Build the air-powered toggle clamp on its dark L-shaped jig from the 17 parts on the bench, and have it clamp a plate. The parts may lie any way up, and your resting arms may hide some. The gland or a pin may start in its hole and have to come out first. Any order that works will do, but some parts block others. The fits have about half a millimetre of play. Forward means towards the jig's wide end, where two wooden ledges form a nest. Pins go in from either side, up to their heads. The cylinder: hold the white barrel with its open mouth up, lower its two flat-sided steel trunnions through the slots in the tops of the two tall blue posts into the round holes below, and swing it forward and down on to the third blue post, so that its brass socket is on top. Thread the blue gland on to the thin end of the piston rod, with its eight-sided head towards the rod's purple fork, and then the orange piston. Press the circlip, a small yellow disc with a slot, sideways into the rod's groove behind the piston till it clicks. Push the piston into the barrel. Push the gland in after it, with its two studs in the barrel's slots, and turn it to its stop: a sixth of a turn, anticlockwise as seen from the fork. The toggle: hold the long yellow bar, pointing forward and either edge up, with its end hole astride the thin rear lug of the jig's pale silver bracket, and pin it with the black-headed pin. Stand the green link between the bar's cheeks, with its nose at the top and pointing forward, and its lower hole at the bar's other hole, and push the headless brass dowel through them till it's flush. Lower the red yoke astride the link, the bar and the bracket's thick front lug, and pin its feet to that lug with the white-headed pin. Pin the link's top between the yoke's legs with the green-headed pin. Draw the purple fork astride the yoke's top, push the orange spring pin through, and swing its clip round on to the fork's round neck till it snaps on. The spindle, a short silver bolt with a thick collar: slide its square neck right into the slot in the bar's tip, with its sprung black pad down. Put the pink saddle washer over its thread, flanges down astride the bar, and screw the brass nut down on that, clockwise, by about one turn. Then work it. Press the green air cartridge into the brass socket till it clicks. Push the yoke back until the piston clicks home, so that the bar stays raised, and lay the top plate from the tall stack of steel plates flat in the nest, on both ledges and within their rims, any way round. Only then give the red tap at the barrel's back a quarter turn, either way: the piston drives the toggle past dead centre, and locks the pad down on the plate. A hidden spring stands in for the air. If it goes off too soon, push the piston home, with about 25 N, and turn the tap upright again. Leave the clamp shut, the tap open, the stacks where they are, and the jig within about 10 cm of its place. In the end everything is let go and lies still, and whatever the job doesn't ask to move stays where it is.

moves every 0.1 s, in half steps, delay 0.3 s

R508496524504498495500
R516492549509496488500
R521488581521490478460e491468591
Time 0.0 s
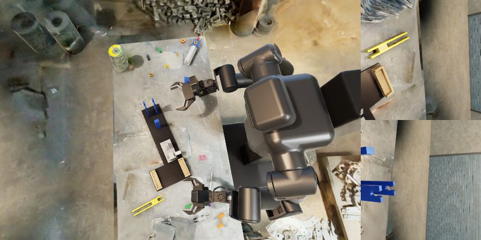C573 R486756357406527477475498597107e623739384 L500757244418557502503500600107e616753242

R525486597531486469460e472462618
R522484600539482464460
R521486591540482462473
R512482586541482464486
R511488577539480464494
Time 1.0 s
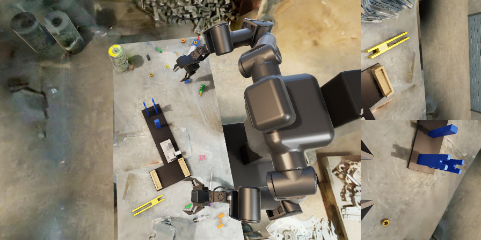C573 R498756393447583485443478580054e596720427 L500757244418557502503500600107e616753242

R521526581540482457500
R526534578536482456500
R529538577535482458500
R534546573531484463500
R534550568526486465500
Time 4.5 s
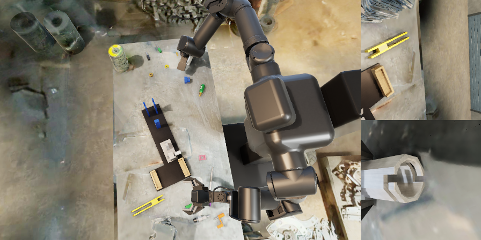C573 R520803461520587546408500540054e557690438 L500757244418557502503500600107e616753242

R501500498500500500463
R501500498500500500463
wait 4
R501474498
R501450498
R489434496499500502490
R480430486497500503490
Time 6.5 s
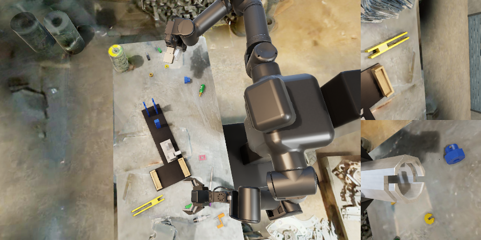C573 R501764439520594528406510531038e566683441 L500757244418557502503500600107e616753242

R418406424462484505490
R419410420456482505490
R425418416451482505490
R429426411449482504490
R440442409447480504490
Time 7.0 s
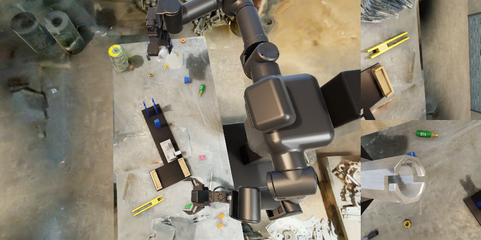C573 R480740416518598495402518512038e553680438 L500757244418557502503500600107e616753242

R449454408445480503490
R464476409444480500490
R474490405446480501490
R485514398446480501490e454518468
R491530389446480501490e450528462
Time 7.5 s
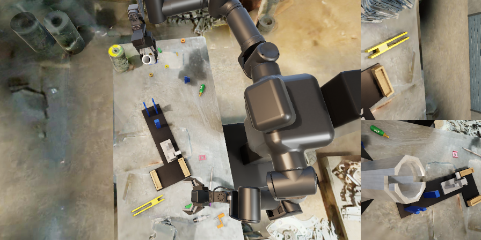C573 R466725390522584451403516483038e539678431 L500757244418557502503500600107e616753242

R494548397460484498490
R493554401468486499490
R493558433481492499490
R491558462492498499490
R492546488
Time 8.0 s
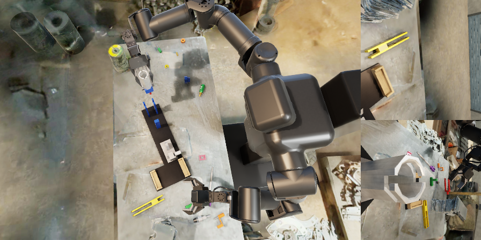C573 R463730362533555424408503462038e527685422 L500757244418557502503500600107e616753242

R495536496
R497518503
R497502503
R496496500
R496494500
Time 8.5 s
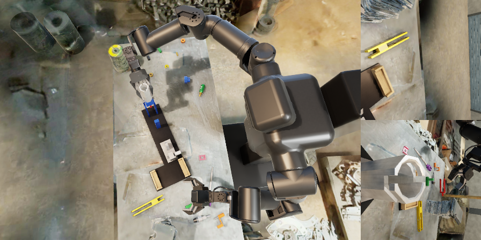C573 R462743354536550421409501459038e521693415 L500757244418557502503500600107e616753242

R496494500
R496494500
R497494501
R497494501
R497494501
R495494502
R495494502
R497494503
R497494501
R497494501
R497500503
R495504502
R496508500
R498508499
R497510501
R497514501
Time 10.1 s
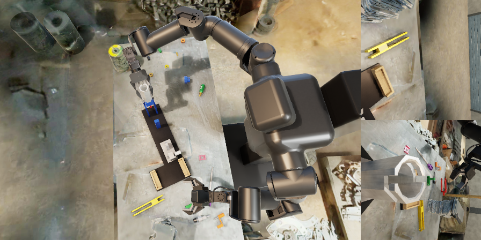C573 R462745355535550421409501460038e521694415 L500757244418557502503500600107e616753242

R498508499
hold
hold
hold
hold
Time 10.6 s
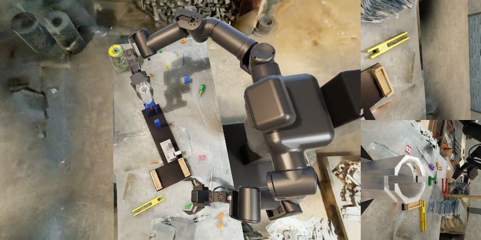C573 R462747355535550421409501459038e521695413 L500757244418557502503500600107e616753242

hold
R500512500
R500528500
R500536500
R500536500
R500534500
R500534500
R500520500
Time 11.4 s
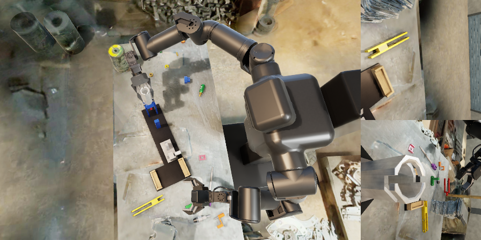C573 R462752355535550421409500459038e520698411 L500757244418557502503500600107e616753242

R500506500
hold
hold
hold
hold
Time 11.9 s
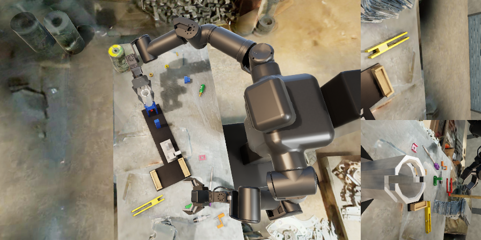C573 R462757355535550421409500459038e519701409 L500757244418557502503500600107e616753242

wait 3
R502504494511500504490
R506504489520500510490
R507504488527500512490
R507506488529500513490
R508506486529500513490
R507506488529500513490
R507508488531500514490
R507508488531500514490
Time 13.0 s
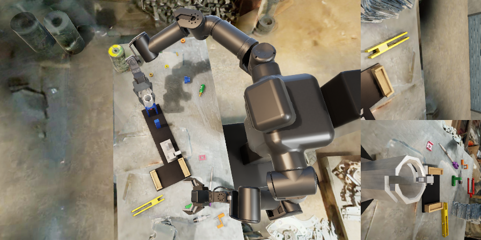C573 R463758352530568433409500459038e521692415 L500757244418557502503500600107e616753242

R506508489529500513490
R506508489529500513490
R506510489531500514490
R506510489531498514490
R505512491529498513490
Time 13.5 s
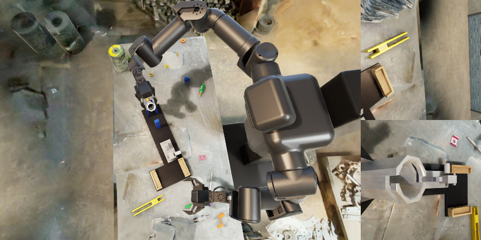C573 R464760349521585453409500460038e522684417 L500757244418557502503500600107e616753242

R505512491529498513490
R505512491531498514490
R505512493531498514490
R505514493529498513490
R504514495529500513490
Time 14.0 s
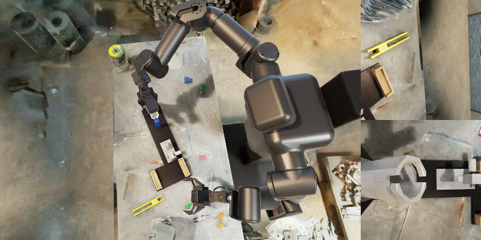C573 R465763347509598481408500460038e518678412 L500757244418557502503500600107e616753242

R502514494531500514490
R504514495531498514490e470480439
R503514497529498513490
R501514496529498513490
R501512498524498509490
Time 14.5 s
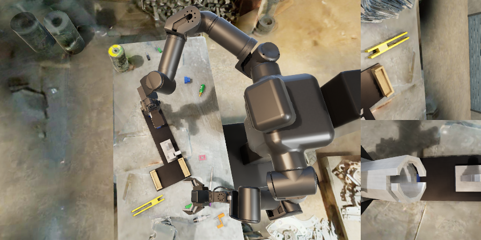C573 R466767346496600509408500460038e512674401 L500757244418557502503500600107e616753242

R503510499519498507490
R501508498515498506490
R501506498513498505490
R501506498513498505490
R501506498513498505490
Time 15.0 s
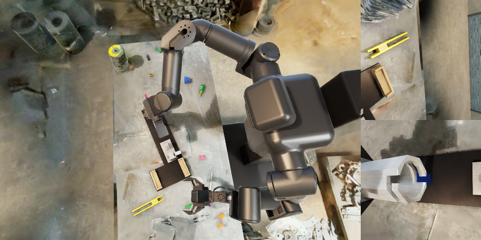C573 R466770346487595528408500460038e506673388 L500757244418557502503500600107e616753242

R500506500512500507490
R500506500512500507490
R500506500511498504490
R500506500511498504490
R500502500507500503490
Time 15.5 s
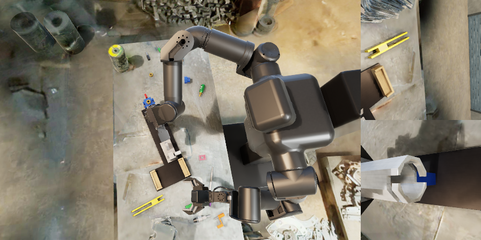C573 R466772346482590540409499460038e504674380 L500757244418557502503500600107e616753242

R501500498
hold
hold
hold
R501500498500498500514
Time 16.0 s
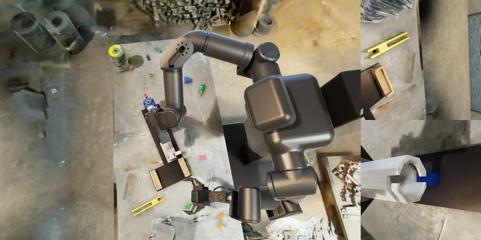C573 R466772346480587545409500459038e503675375 L500757244418557502503500600107e616753242

R501500498500498500511
R500500500500500500509
hold
hold
hold
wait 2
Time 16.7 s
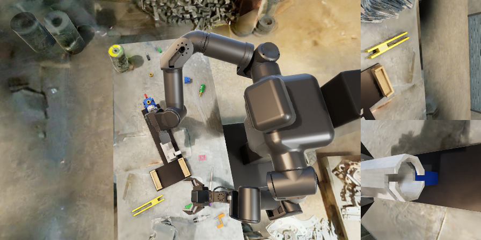C573 R466772345479587545409499459047e503674374 L500757244418557502503500600107e617752241

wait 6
R506480489 L515500493497512497500
R511458476 L530500483493524495500
R517442472497500501500 L540502468488536493460
R526440478497502503500 L544506468486548491460
R544450504488512508507 L543512461483552487460e546390355
R558462526481520512507 L540516462482554487460e533378367
R548480525485516507505 L538520461482556487469
R533492510490508505500 L539524465482556487482
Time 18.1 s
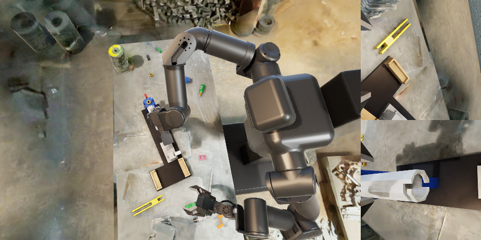C573 R470763342481587545408499462047e504669374 L507757241424561522530504595079e624743223

R518488509491508507500 L538528467482556487494
R517482511488512510500 L537528471484556485500
R521484517485516511500 L536534473484556485500
R524486522483520511500 L536536473483556487500
R525490524482522513500 L539544476483556487500
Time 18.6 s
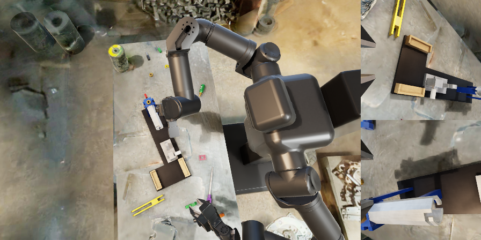C573 R482758349480591537403489477054e506665384 L518762234453574548579511560037e626714196

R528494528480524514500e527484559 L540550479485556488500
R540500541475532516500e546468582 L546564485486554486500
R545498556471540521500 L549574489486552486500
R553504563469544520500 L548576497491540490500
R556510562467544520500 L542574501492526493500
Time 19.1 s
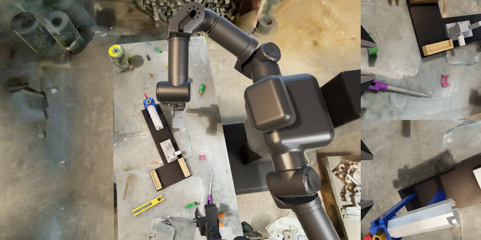C573 R491757355477594525403476500054e513663397 L528772229489585552599507510036e615702186

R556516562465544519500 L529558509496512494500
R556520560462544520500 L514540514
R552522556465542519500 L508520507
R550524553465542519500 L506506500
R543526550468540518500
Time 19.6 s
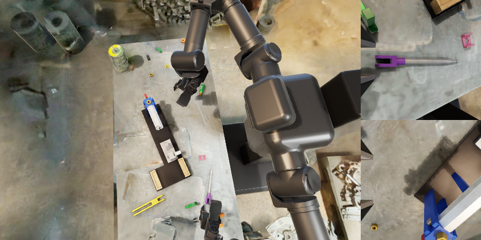C573 R503759371464593508418465545054e540671428 L536788230506588547599501484036e602694181

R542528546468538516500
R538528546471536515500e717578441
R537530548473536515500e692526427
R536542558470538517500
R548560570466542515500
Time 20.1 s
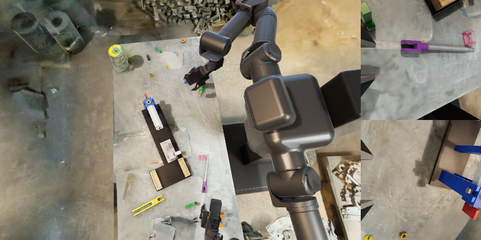C573 R513766385450586497446472580054e593698437 L537790230507588546599501484036e599693181

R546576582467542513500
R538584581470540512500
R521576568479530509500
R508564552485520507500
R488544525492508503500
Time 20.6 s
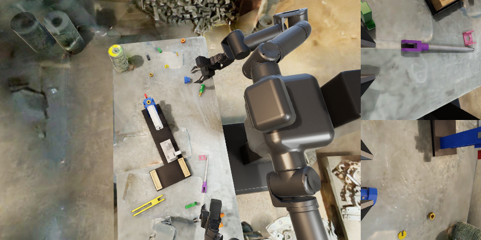C573 R520778402434575494481491598054e630698418 L537790230507588546599501484036e599693181

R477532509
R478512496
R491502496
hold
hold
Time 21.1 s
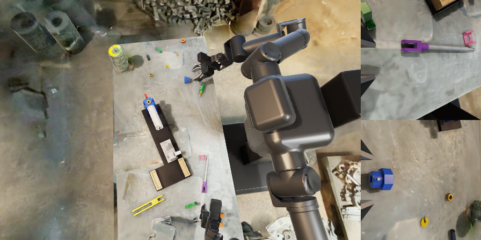C573 R520791411431572496494500600054e632706413 L537790230507588546599501484036e599693181

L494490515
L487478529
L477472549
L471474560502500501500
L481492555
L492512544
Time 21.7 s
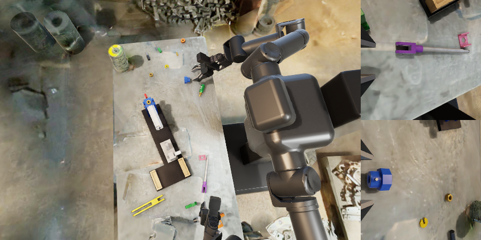C573 R519791411430572496493500600054e631706413 L535787234507588547599500485036e597691181

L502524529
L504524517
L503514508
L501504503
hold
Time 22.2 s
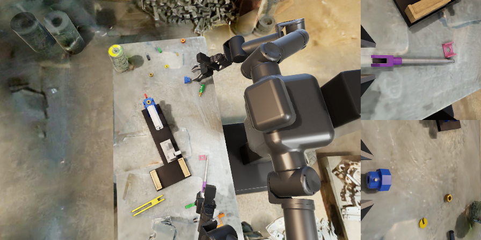C573 R519791411430572496493500600054e631707413 L531788245507588547599501484036e581683181

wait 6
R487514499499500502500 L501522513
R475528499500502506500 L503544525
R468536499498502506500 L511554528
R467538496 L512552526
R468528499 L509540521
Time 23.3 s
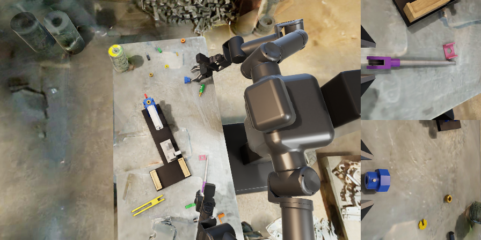C573 R518792411429571496493499600054e630708414 L531792247506588547599501485036e575683182

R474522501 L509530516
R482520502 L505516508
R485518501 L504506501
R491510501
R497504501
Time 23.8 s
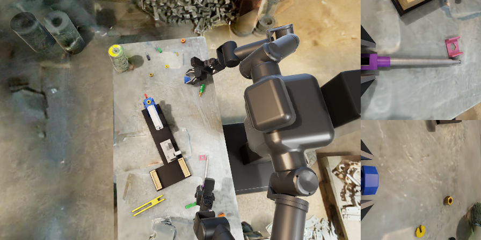C573 R511799410428569495494500600054e624716414 L532802253507588547599501484036e563686186

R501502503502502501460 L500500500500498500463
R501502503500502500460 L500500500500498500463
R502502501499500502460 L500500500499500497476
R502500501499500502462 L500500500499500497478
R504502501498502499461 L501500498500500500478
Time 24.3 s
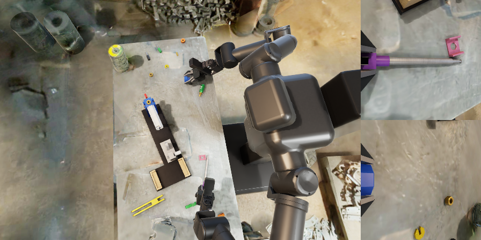C573 R509801410428569496494500600041e622719415 L533802253507588547599500485023e563686186

R504502501498502499461 L501500498500500500478
hold
hold
hold
hold
